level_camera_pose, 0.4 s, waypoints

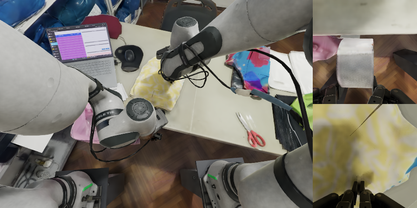R 110 649 438, 0 100 1, 86 -1 51, 9. L -22 681 126, 3 100 -2, 96 -4 -26, 50. Camera 717, 3 91 41, 100 -3 0
R528662360500600501586499551009 L494670281503600498596496474050

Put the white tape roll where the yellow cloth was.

R530658359501600500586499551000 L488662280500600500596500471010
